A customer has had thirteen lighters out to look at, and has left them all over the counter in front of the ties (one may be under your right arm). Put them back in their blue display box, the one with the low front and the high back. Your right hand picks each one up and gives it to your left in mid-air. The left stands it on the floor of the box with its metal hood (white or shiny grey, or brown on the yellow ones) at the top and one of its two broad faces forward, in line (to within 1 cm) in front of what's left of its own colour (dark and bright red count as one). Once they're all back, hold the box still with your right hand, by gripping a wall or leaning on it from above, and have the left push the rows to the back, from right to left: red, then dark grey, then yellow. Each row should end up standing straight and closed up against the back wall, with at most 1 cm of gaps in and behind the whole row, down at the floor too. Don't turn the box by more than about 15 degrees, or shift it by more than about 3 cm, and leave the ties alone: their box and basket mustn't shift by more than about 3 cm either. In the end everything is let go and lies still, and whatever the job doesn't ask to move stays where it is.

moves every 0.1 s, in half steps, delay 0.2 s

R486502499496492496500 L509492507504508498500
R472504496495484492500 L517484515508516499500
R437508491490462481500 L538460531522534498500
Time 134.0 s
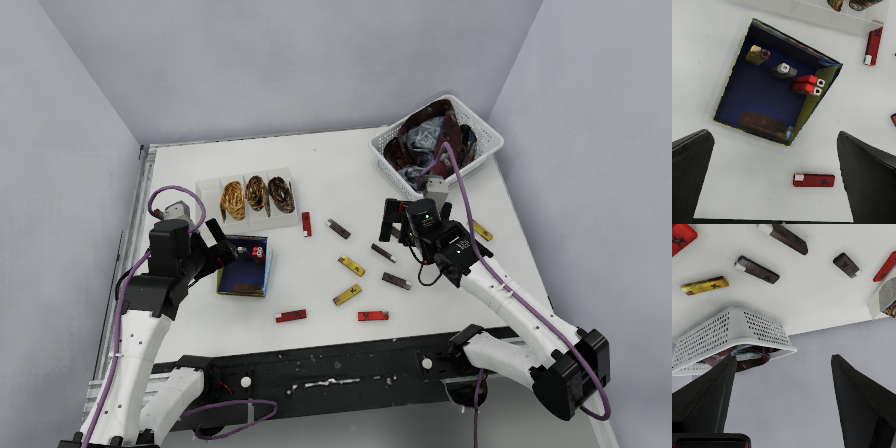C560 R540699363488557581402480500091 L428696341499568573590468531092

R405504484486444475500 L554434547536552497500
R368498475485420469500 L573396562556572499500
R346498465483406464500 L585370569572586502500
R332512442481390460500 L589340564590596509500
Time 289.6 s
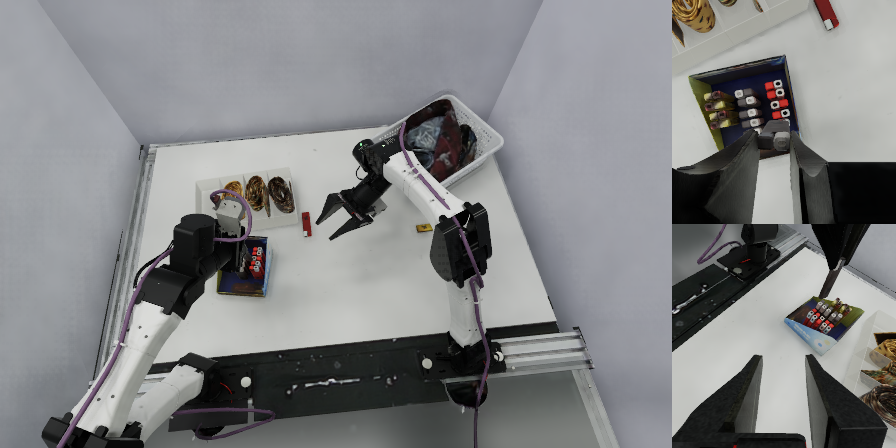C560 R494695357438569462438485577041 L439695344518565573598496480023

L471544488489482507490
R500496498 L479534492494488505490
R498496500 L482520497496492506490
L484520497496494506490
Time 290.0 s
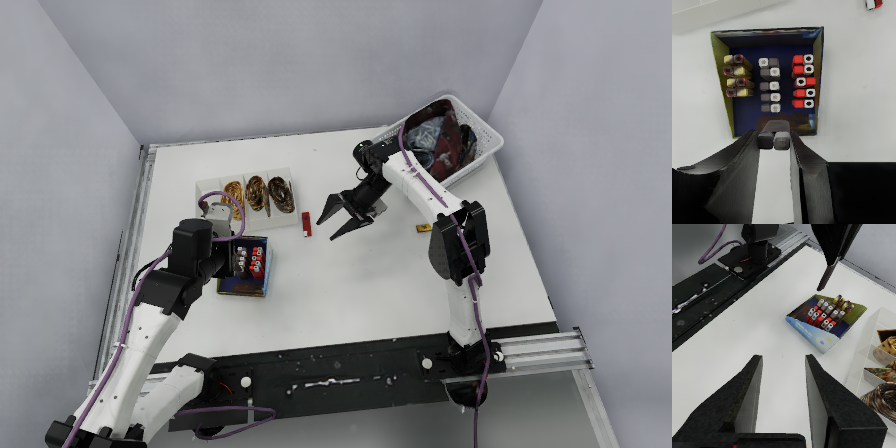C560 R494696357438569462438486577041 L435699342510569572599496490023

L484518497498494506490
L484518497498494506490
L486516497498494506490
L490506499
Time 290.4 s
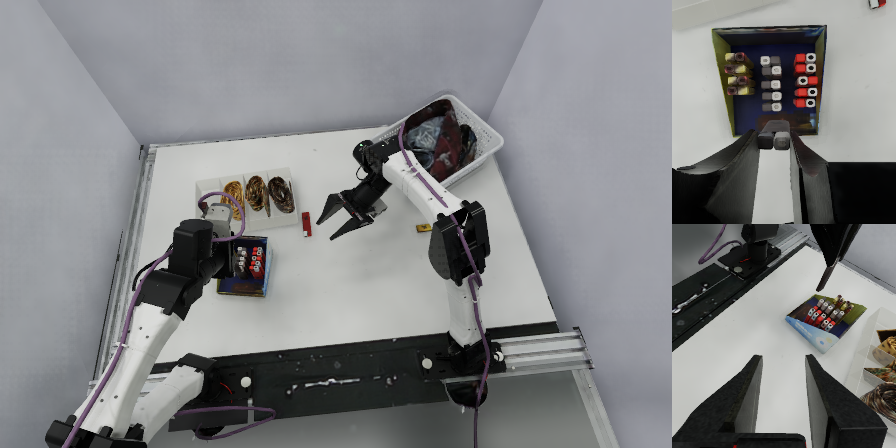C560 R494696357438569462438486577041 L435700341509570571600496491023

L494500501
hold
hold
hold
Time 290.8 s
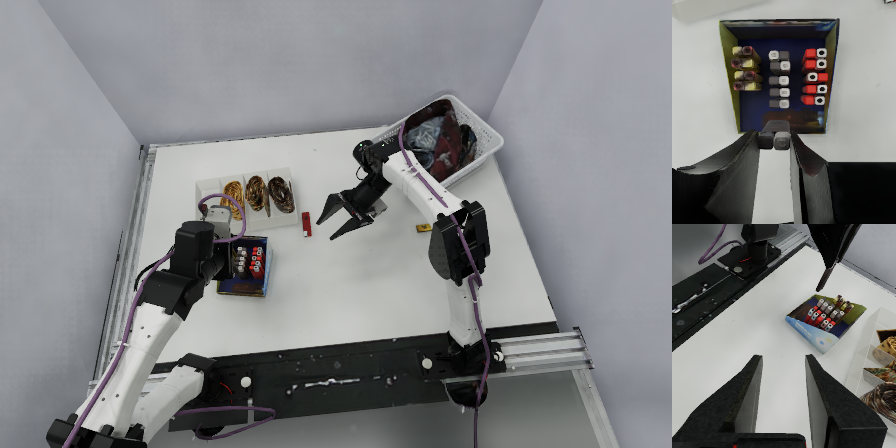C560 R494696357438569462438486577041 L433701341506571570600498494023

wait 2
L502514504
L501528506
L501558508
L503576512
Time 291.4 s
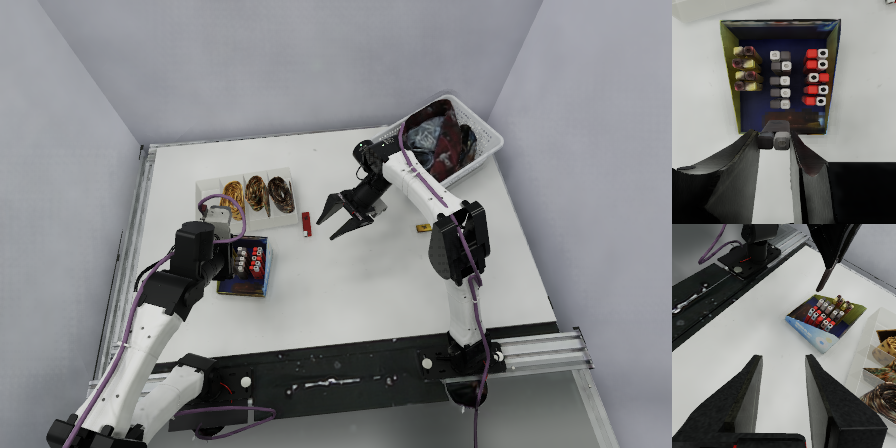C560 R494696357438569462438486577041 L433703341505571570600499494023

L503586512
L505582514506502497490
L506560519510502497490
L508538521510502497490
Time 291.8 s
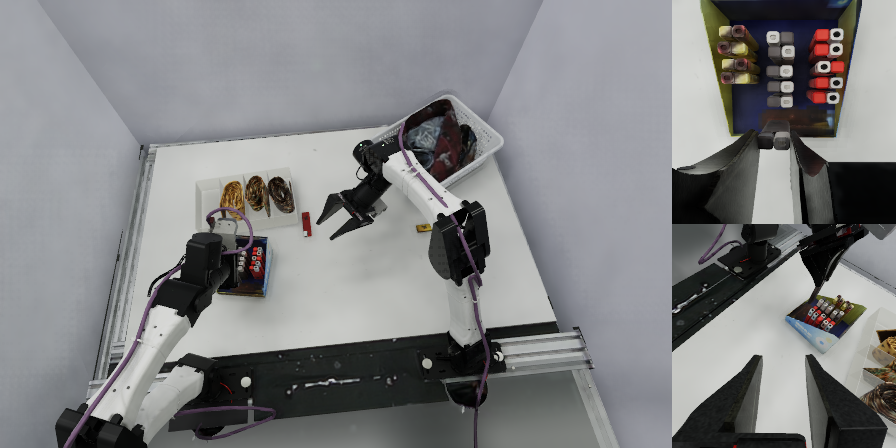C560 R494696357438569462438486577041 L433718340504573568600499494023

L510516523510502497490
L510506519508502497490
L507502513504502498490
L507502509
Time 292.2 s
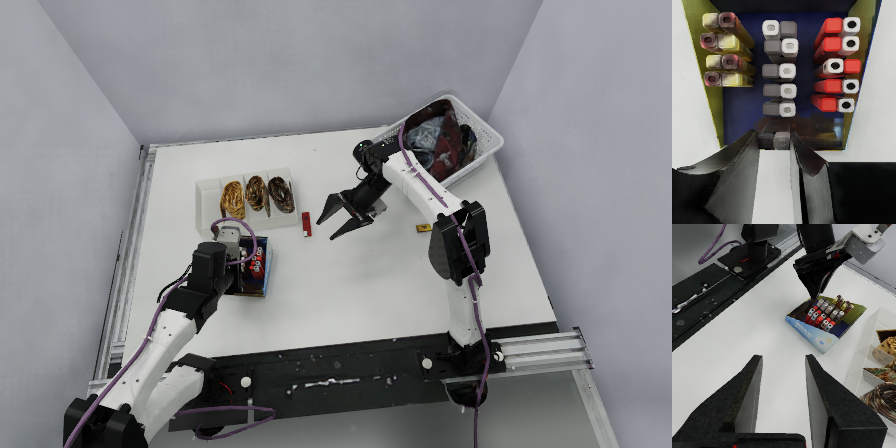C560 R494696357438569462438486577041 L433724341505571570600499495023

L506502504
L506504502
L506502502
L504502502
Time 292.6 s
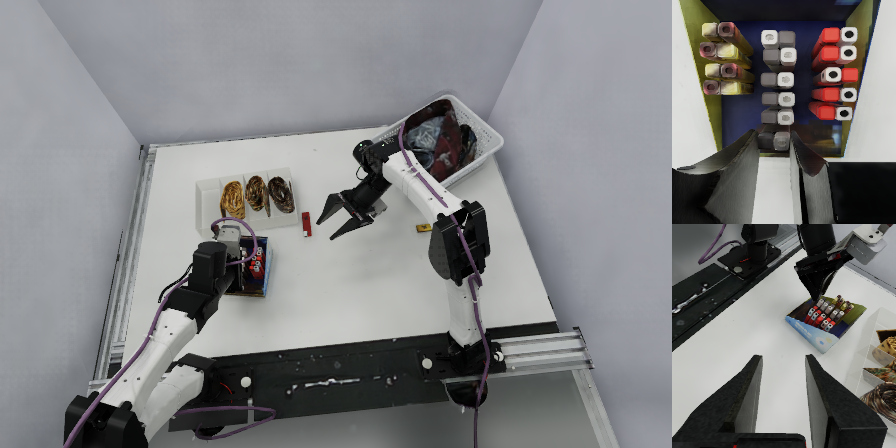C560 R494696357438569462438486577041 L433724342505570571600498495023

L504502500
L504500500
L504498500
L504498500
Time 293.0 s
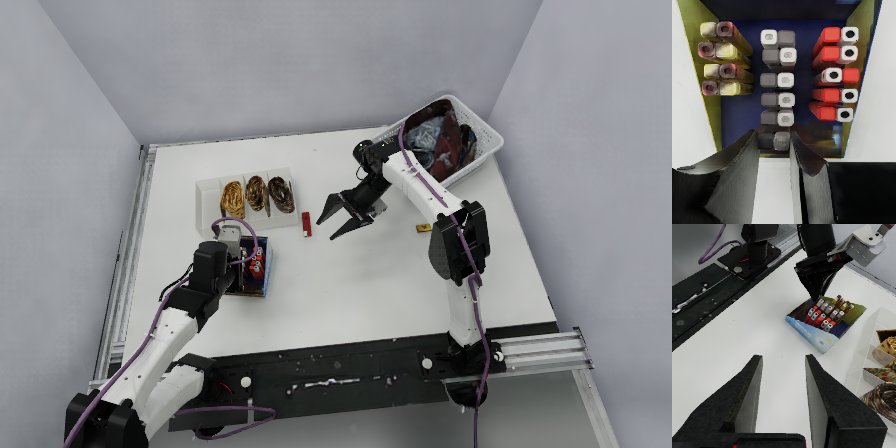C560 R494696357438569462438486577041 L433724342505570571600498495023

hold
R508500499506496502500 L502504500500502500514
R514500499512492505500 L500508500498502500508
R532500499525482512500 L502508500498502500506
R550502498537474517500 L502508498
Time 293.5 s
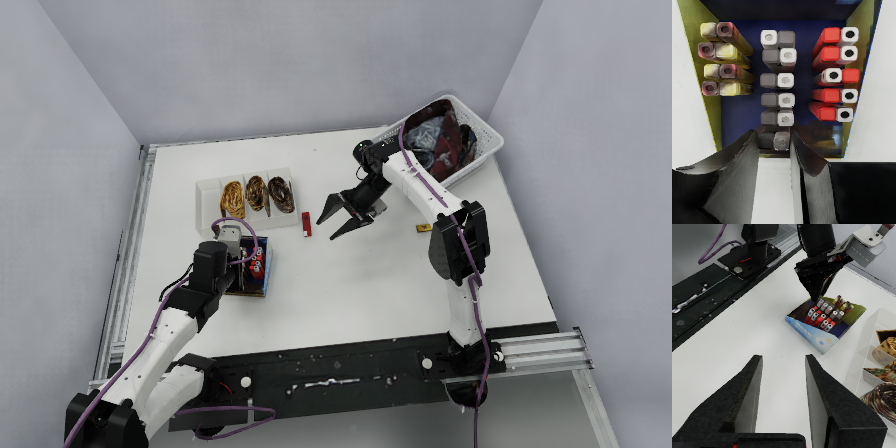C560 R494696357438569462437485576041 L433724343505570571600498495033

R574506500552462522500 L502506496
R589514497564454525500 L500504496
R602528499578442529500 L502488498504502498500
R612540499588432529500 L502472500512502497500
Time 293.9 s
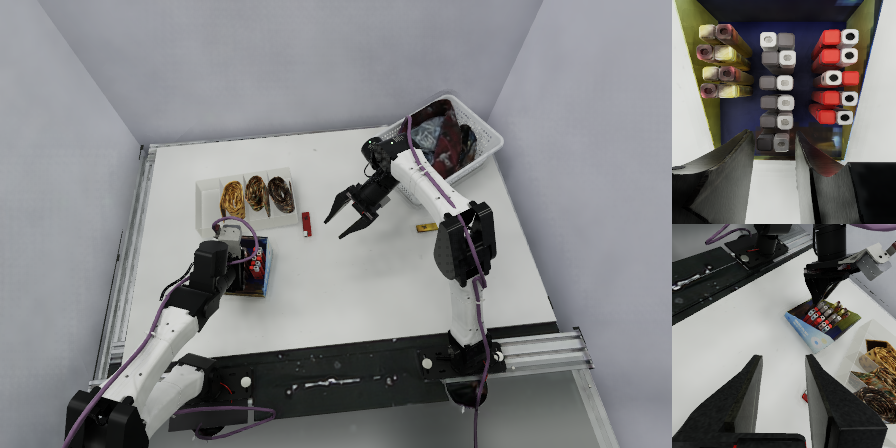C560 R502694358435569468431463563041 L433725343505570571600498495030

R622554508602422529500 L502444502523502494500
R627562515610416527500 L504424502533502493500
R631572523616410524500 L521418512530520501500
R632578531621404522500 L539420519525534508500
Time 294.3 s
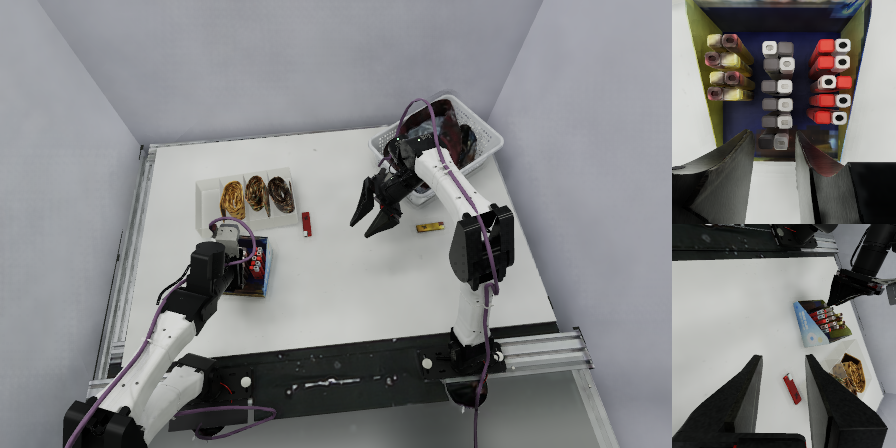C560 R518698360431569477428434520041 L433718343507563577600496494030

R631582545623402516500 L567410536526558522500
R630586553623400512500 L592386550532578531500
R625584561620400508500 L610362555543590536500
R621580564618400504500 L616352554551596538500
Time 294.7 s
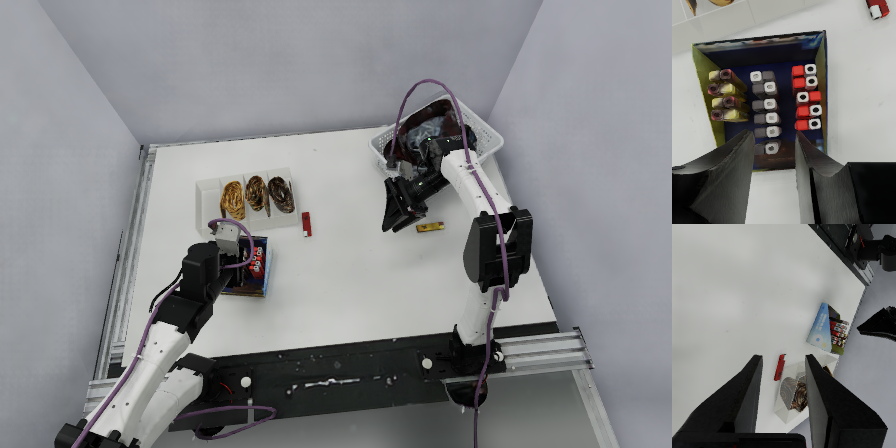C560 R535706366429569488441433455041 L440708346520555581597503475030

R611574563610404499495 L607366541551586536500
R603574561601408494495 L596382530549576532500
R592570554587418491500 L565412519538554523500
R582570549575424490500 L539440511527534514500
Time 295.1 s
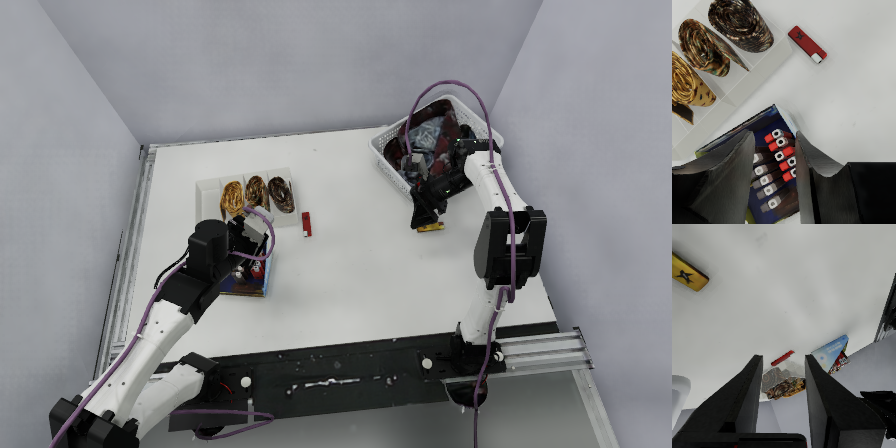C560 R551713376429571498472470409037 L455692354545545577577525441030

R567582538557438491500 L519458508517520507500
R554594527543448490500 L514466505514512505500
R535598511525464492500 L510466505512508501500
R524596502513476493500 L510466505510506501500
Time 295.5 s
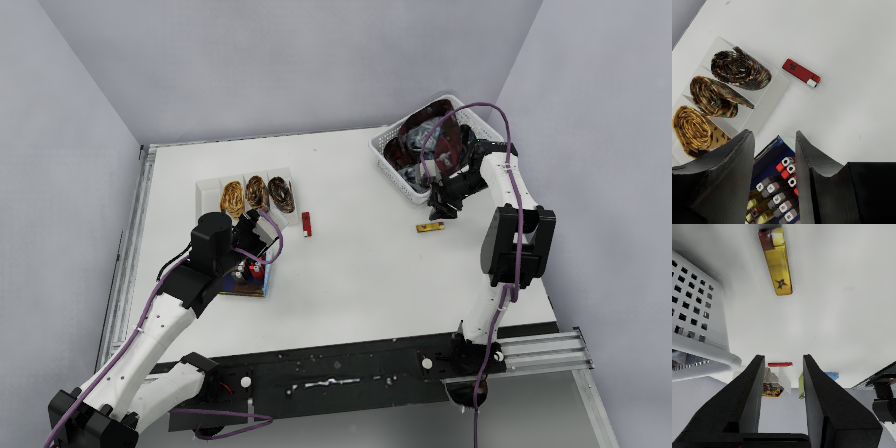C560 R561718384431572504500506400037 L459689355552543574567534434030

R516580495502486494500 L507466507510506499500
R515568491499492494500 L507466507510506499500
R513554489495496494500 L506472504508504499500
R513544485492498495500 L504482502506504499500
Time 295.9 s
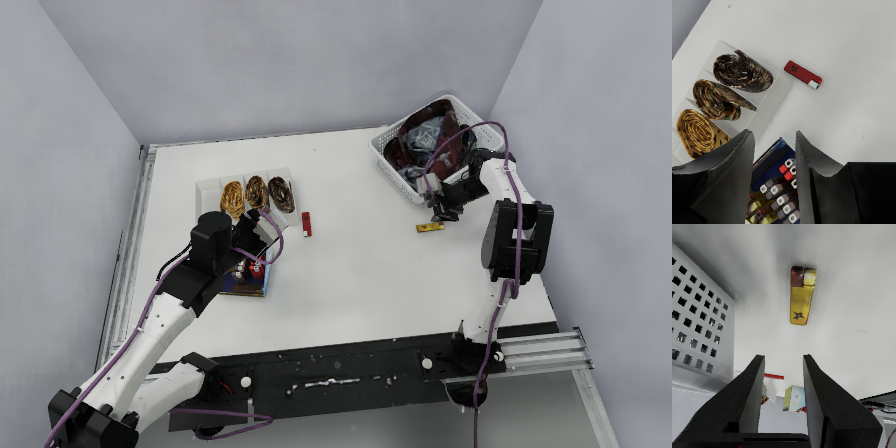C560 R563726386431572504510515402037 L459687355553542574566536433030

R511542483490498495500 L502492500
R512542479488500495500
R512542479488500495500
R512542477486500495500
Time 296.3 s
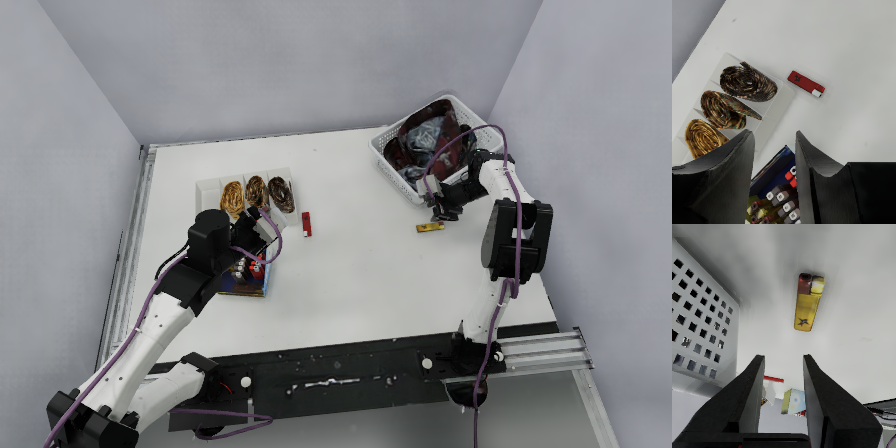C560 R563726387431572505511518402037 L460685356555540574564537433030

R510536479488500497500
R507524487492500497500
R505508492
hold
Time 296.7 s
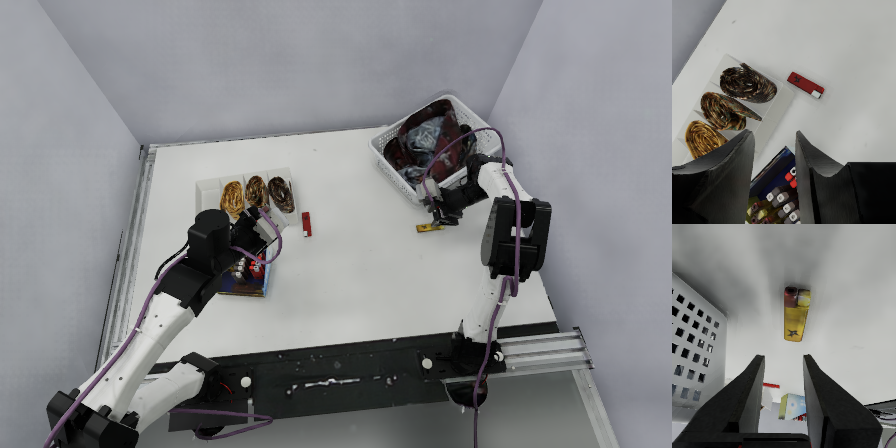C560 R564731384432574501511512401037 L460685356555539574564537433030

R500496502
R498496502
R498496502
R498496502
R498496502
R500496502
R500496502
R498496502
R498496502
R500496502
hold
R500496502
R498496500
R500496502
hold
R500502502
R500510502
R500524502
R500536502
R498550500
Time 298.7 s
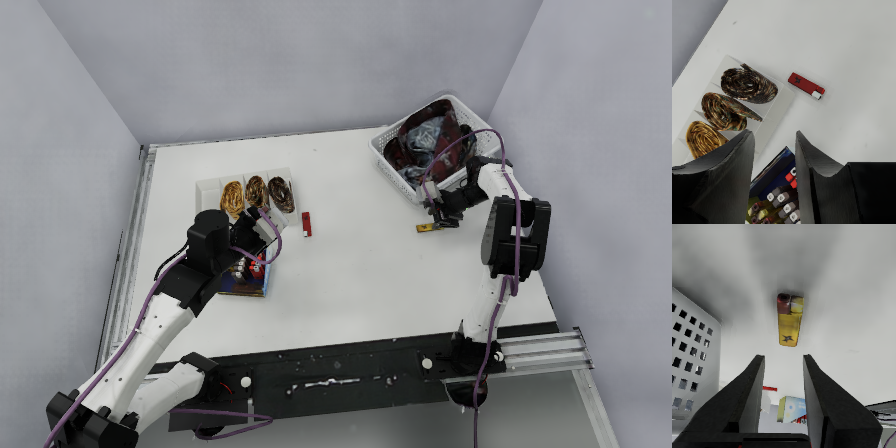C560 R564732384433574501512512401037 L460684356555539574564537433030

R498560496
R499558494
R499552494
R498536496
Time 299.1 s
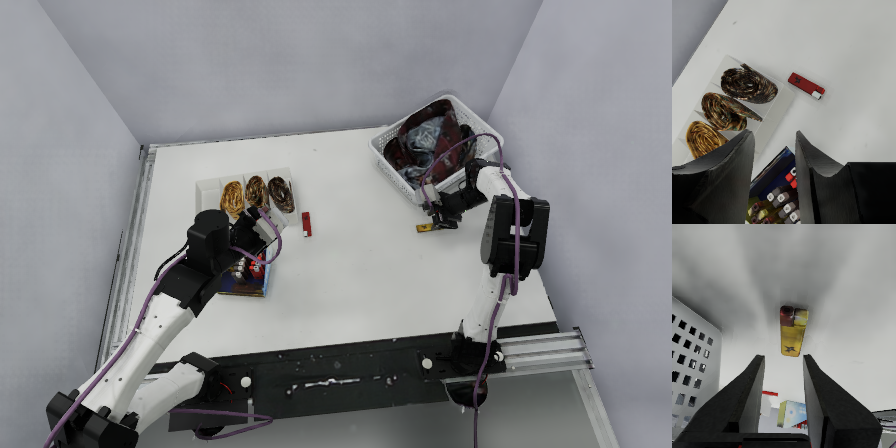C560 R565737385433574502512513402037 L460684356555539574564537433030

R498526496
R499522494
R497522492
R497522490494500501500
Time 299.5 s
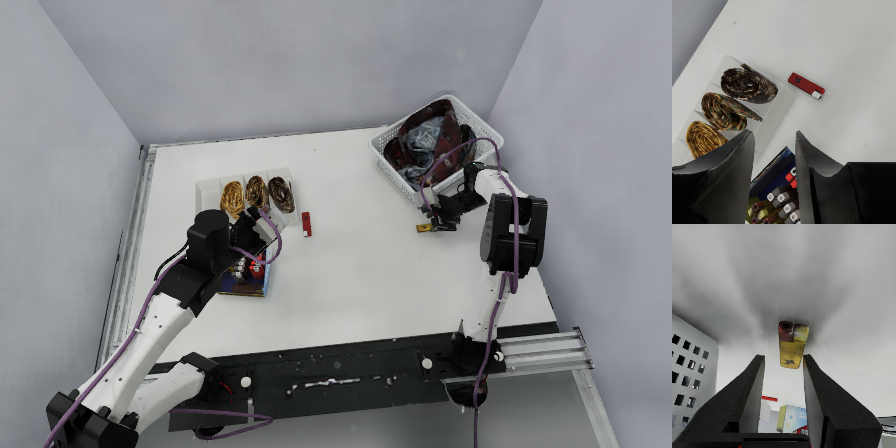C560 R565739385433574503512514402037 L460684356555539574564537433030

R497522490494500501500
R497520490494500501500
R497512492
R498504496
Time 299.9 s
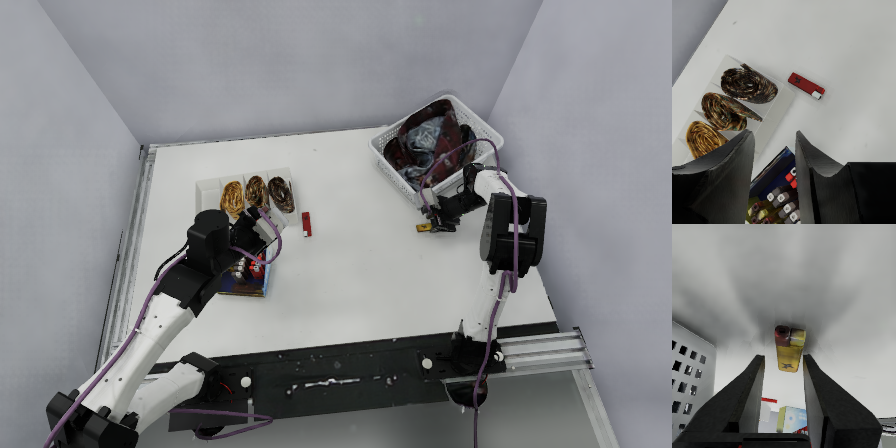C560 R565741385433574502511512401036 L460684356555539574564537433030

R498504496
R498504496498500500475
R498504496498500500475
R498504498498500500482
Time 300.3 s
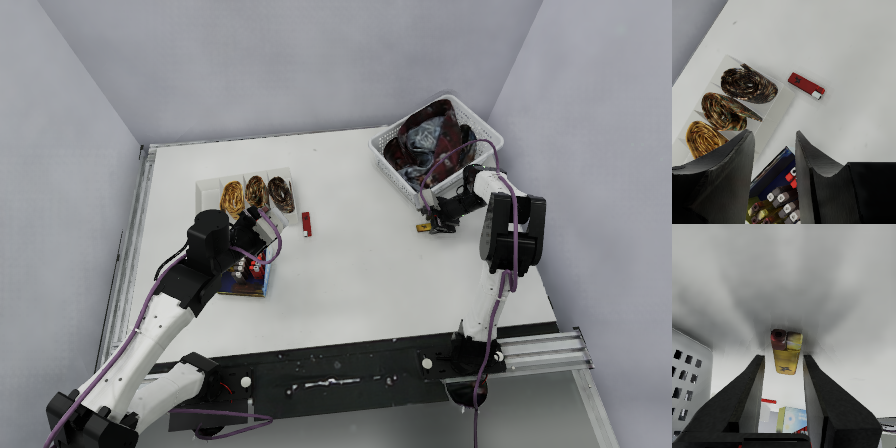C560 R565741384433574501511512401029 L460684356555539574564537433030

R498504498498500500489
R498504498498500500489
R498502498500500500489
R500484500
R500464500
R494428496494506500490
R487392491488510499490
R471376486480524496490
